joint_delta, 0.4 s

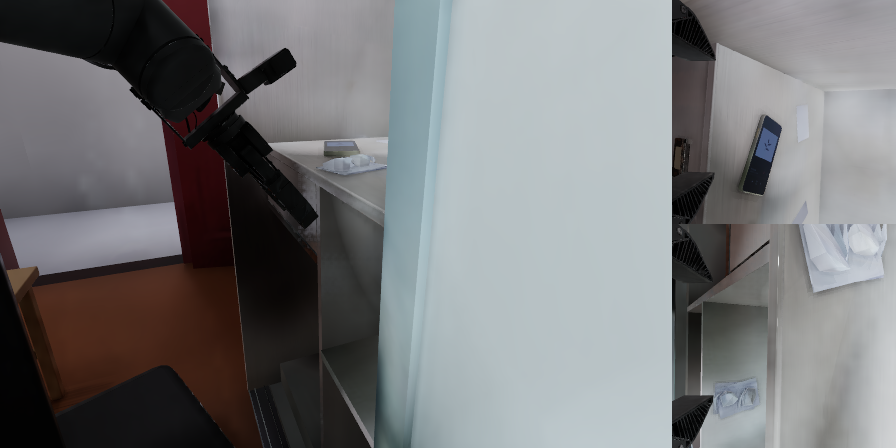R joints 45 -22 20 -137 -40 28 -59, 214 -207 308, 57 -23 -79, -32 -95 4, 97. L joints 3 83 -68 -148 40 -11 57, 284 165 481, 87 -24 -43, -26 -96 1, 96. Camera -92 -615 483, 63 70 -34, 74 -67 0

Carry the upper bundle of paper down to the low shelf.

R310621474432311806283499 L512542492506498460490499
